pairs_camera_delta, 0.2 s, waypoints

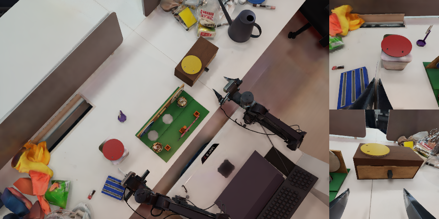R 299 -136 1455, -69 -61 39, 68 -73 6, 88. L -181 325 1302, -69 -40 60, 62 -75 22, 4. Camera 1498, 0 -24 -97

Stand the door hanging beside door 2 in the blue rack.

R: position x=+0 y=+0 z=+0 | L: position x=-26 y=+16 z=-4 rotation rx=+2.6 ry=-4.5 rz=-6.7 grip=-4
